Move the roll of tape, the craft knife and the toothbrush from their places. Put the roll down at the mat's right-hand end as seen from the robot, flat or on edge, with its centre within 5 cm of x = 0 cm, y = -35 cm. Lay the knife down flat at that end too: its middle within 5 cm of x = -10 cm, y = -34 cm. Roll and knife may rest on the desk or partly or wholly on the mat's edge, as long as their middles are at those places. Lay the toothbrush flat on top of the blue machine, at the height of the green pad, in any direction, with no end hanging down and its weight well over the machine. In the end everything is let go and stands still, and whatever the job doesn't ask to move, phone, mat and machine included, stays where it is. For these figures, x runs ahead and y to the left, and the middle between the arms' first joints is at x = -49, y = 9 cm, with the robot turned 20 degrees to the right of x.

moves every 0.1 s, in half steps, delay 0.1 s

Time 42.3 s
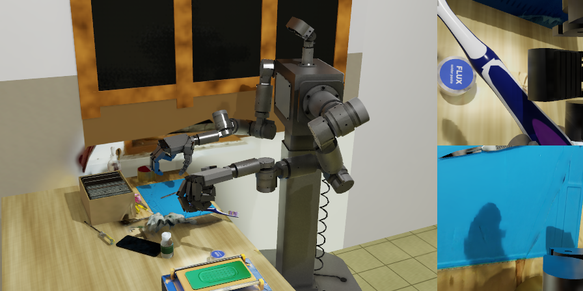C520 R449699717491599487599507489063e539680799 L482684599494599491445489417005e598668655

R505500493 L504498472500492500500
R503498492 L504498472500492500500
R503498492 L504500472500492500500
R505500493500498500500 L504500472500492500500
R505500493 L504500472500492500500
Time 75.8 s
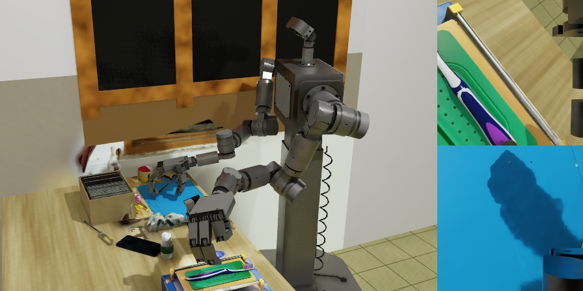C520 R448715697498595468590488457068e538670769 L492675521502599490518489402036e548668631

hold
hold
Re491496502
Re490496501
hold
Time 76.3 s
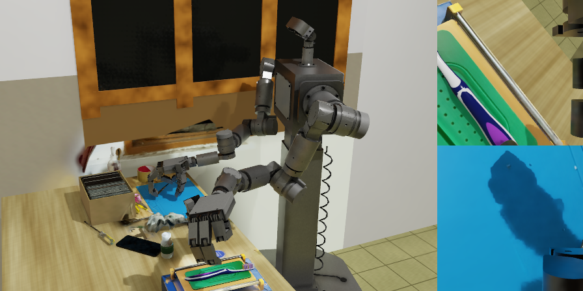C520 R448715697498595468589488457068e537669768 L492675521502599490518489402036e548668631

hold
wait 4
R499502496
R497502494
R499502493
R500502494
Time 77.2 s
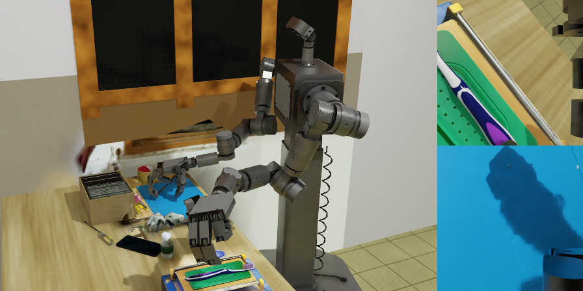C520 R448716696498595468589488457068e536668768 L492675521502599490518489402036e548668631

R500500494
R499500496
R497502494500502500500
R499502496
R499500496
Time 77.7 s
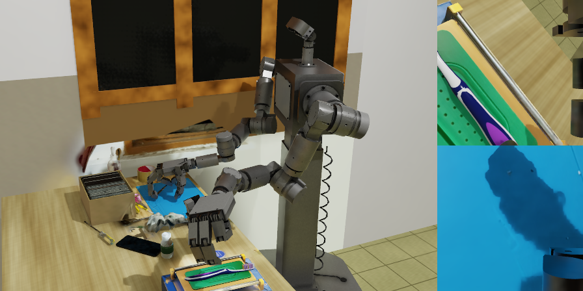C520 R448716695498595468589488456068e535666766 L492675521502599490518489402036e548668631

hold
R500502497
R500502497e489492499
R499504499e489492499
R499504499
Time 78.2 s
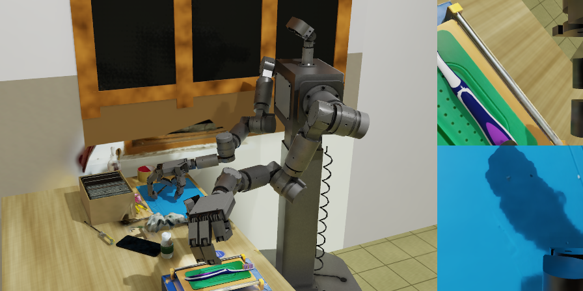C520 R447716694497595468589488456068e534665765 L492675521502599490518489402036e548668631

R500504497
hold
hold
hold
hold
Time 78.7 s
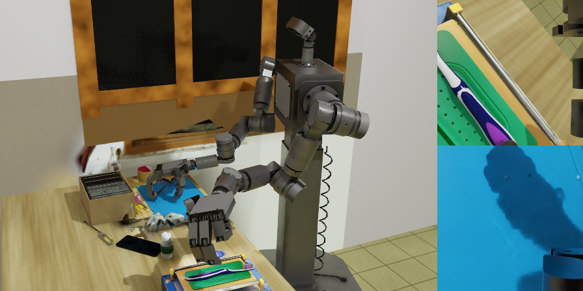C520 R447717694497595469589488456067e534664764 L492675521502599490518489402036e548668631

hold
R500502503
R498502507
R498502513500502500500
R498502518500504500500
R498502515500506500500
R496502514500506500500
R496500514500506500500
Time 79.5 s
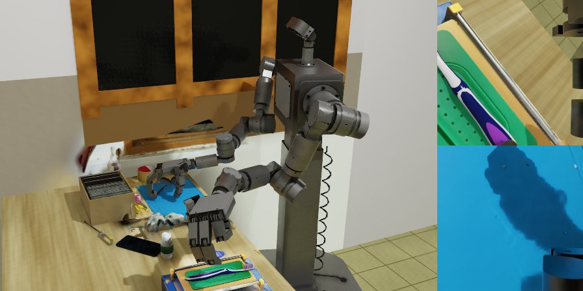C520 R446717696496594467588488454068e534665766 L492675521502599490518489402036e548668631

R496500514500508500500
R499500511500508500500
R498500510
R498502510500504500500
R498502510500506500500
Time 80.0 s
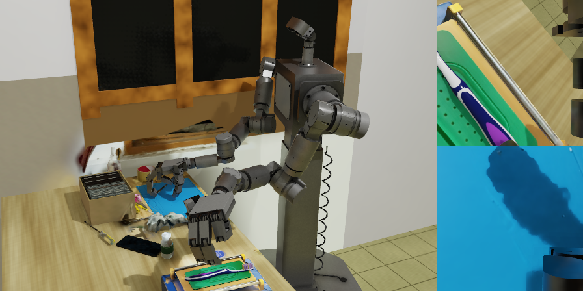C520 R446716699494594467585488449068e534665765 L492675521502599490518489402036e548668631

R500500508
R500500508501504499500
R498502507e492494500
R498500504
R500500506501502501500
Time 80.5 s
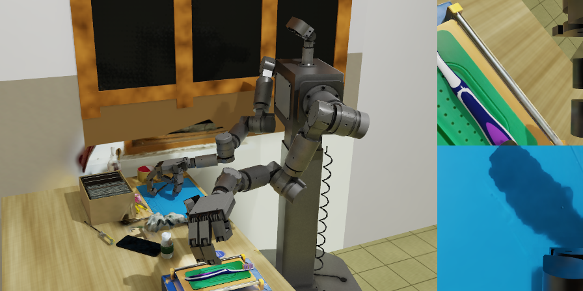C520 R445716701493594467583487446068e534664765 L492675521502599490518489402036e548668631

R501502507500504500500
R500500506
R500500506500504500500
R500502506
R500502506
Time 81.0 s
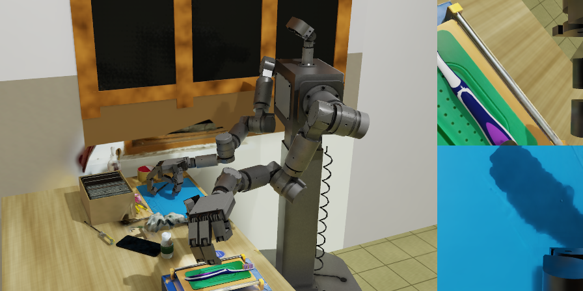C520 R445716702492594467582487444068e534664764 L492675521502599490518489402036e548668631

R500500506501502499500
R500500506501504499500
R498502507
R498502507501502501500
R500500506
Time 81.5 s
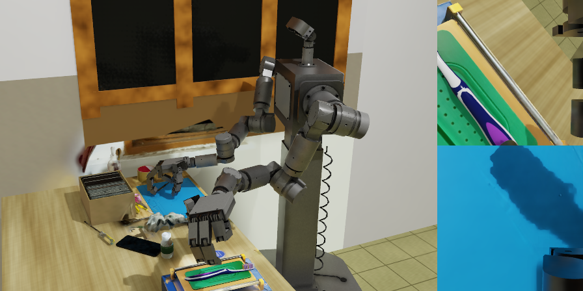C520 R445716703492594468581487442068e534664764 L492675521502599490518489402036e548668631

hold
hold
hold
hold
R501500507500506500500
R499500514500510500500
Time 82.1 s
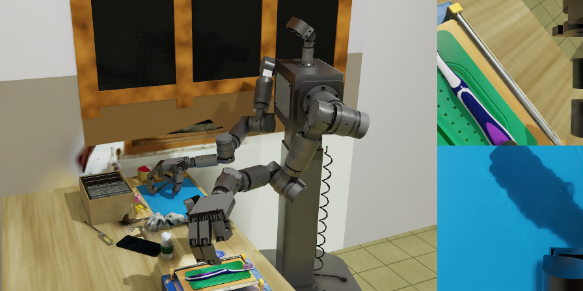C520 R445717704491594468580488441068e534664764 L492675521502599490518489402036e548668631

R499500514501508499500
R501498513500506500500
R501498513500506500500
R499502511500506500500
R498500510500506500500
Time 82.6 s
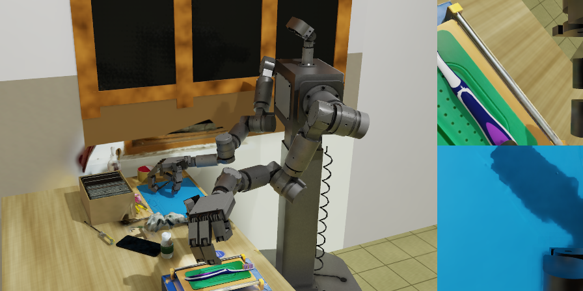C520 R445716708489594469576488436068e534663763 L492675521502599490518489402036e548668631

R501500510
R501502510500504500500e490496504
R500502508500506500500e487492501
R500498508
R501500507500502500500
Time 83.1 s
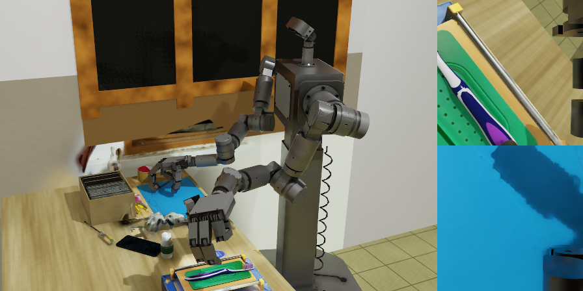C520 R445716710488594470573488433068e533662762 L492675521502599490518489402036e548668631

R501502507499504499500
R501500504
R501500504
R500500506
R500500506501502499500e494496500
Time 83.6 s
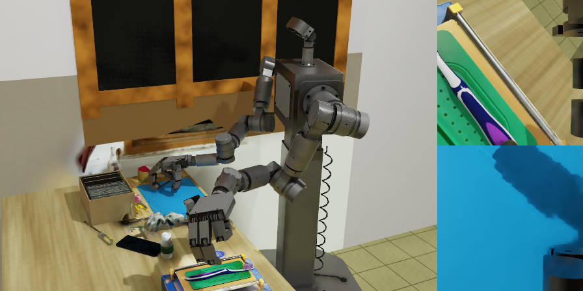C520 R445716711488594469571487431068e533662763 L492675521502599490518489402036e548668631

R501502504e494494497
R501500504
R501500504501502501500
R500502506
R500500506
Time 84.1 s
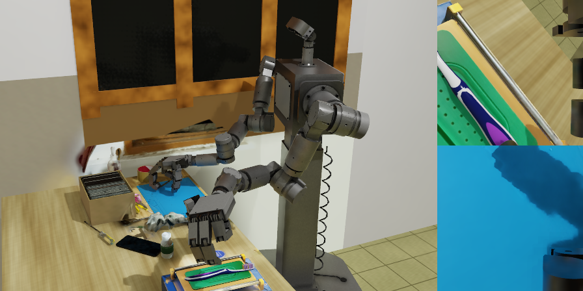C520 R445716712487595470570487430068e533662763 L492675521502599490518489402036e548668631

R501500504500502500500
R501500504
hold
hold
hold
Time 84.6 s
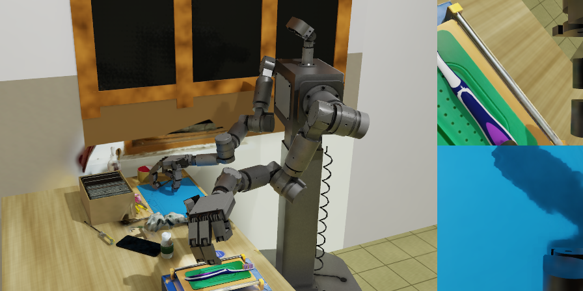C520 R445717714487595471570488429068e533663764 L492675521502599490518489402036e548668631

hold
R504500510
R506500519499502501500
R506502524
R506500524500504500500
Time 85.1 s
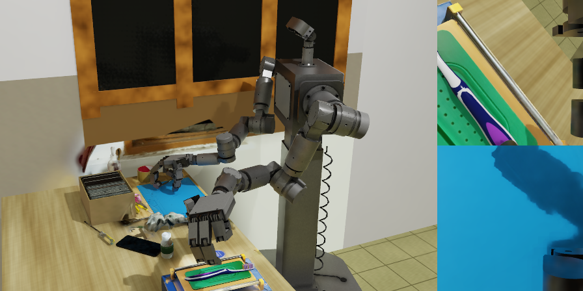C520 R446716716486594470569488429068e534666766 L492675521502599490518489402036e548668631

R506502524
R505500523500504500500
R506502524
R507502523500504500500
R505496514e518514505
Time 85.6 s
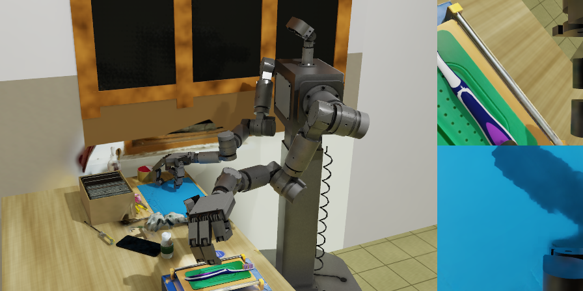C520 R448716722485594471567488427068e535670771 L492675521502599490518489402036e548668631

R501490504e517508498
R500482500
R499472496
R497470497
R499472499
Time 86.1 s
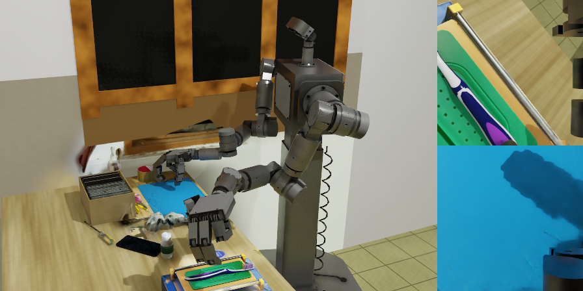C520 R448713724486595472566488426068e538672772 L492675521502599490518489402036e548668631

R499472499
R499482499
R501484504501496499500e512510508
R501478510504490499500e515518519
R498474510506488500500
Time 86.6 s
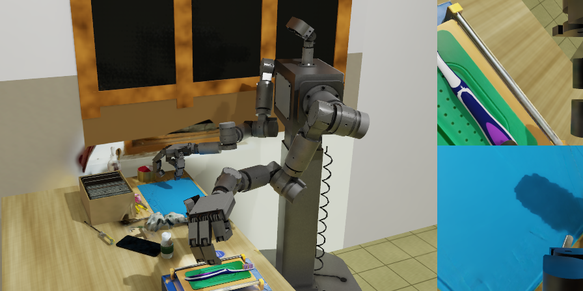C520 R448706724487595472567488427068e538673774 L492675521502599490518489402036e548668631

R498474513507488502500
R498480510504490502500
R499484514507488499500
R501482518510482499500e515520532
R500482521510480499500e518522538
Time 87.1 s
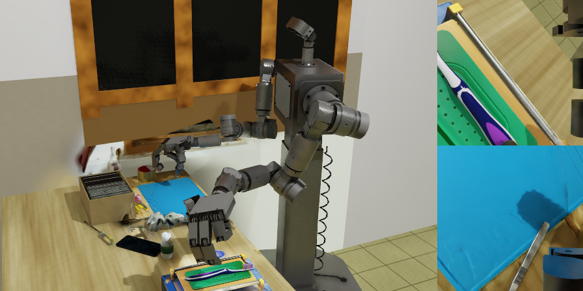C520 R448701728490597478576493435068e538676781 L492675521502599490518489402036e548668631

R501490516506488500500
R499488514506488500500
R499484520510482499500
R499482523511480501500
R499488514506486500500e509508522
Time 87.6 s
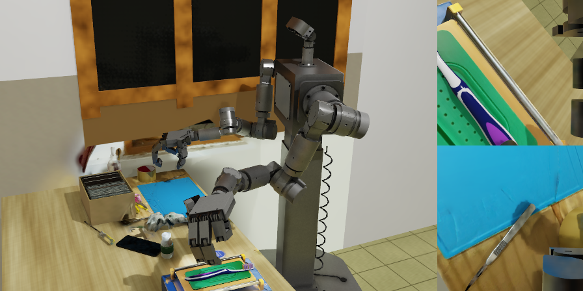C520 R448697733493599485585498447068e539679790 L492675521502599490518489402036e548668631

R498496504e516506499
hold
hold
hold
hold
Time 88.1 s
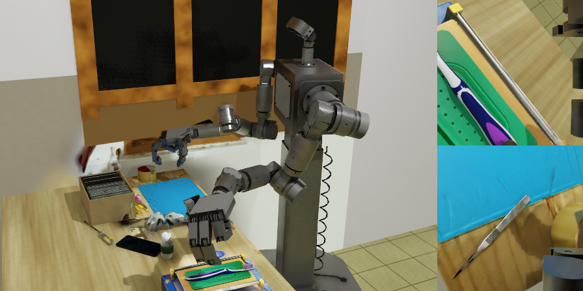C520 R447696735494599487587499450068e540680793 L492675521502599490518489402036e548668631

hold
hold
hold
hold
hold
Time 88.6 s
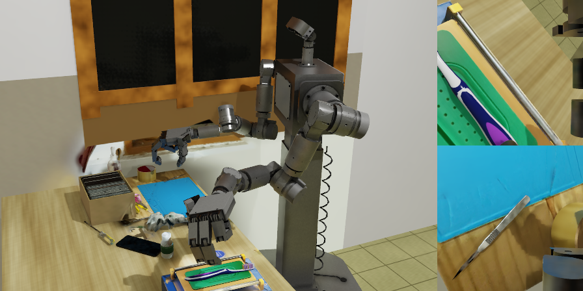C520 R447696735494599487587499450068e540680793 L492675521502599490518489402036e548668631

hold
hold
hold
hold
hold
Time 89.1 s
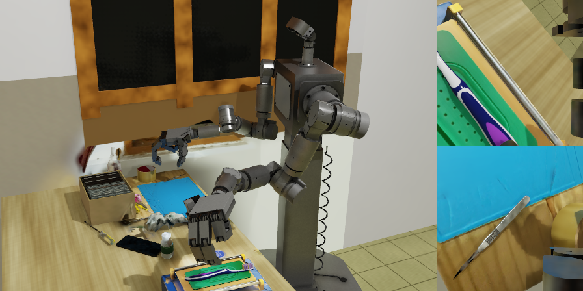C520 R447696735494599487587499450068e540680793 L492675521502599490518489402036e548668631

done
